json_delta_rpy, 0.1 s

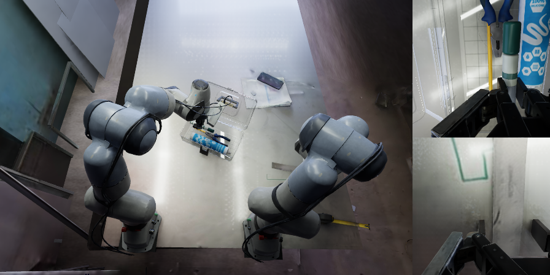R 287 -566 10, -1 0 -100, 99 -12 -1, 62. L 480 33 99, 0 0 -100, -92 39 -1, 17. Camera -169 -17 1214, 46 1 -89, 5 -100 1

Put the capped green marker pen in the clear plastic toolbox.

{"left": {"position": {"x": 0.5, "y": 0.4, "z": -8.5}, "grip": 0.00}}
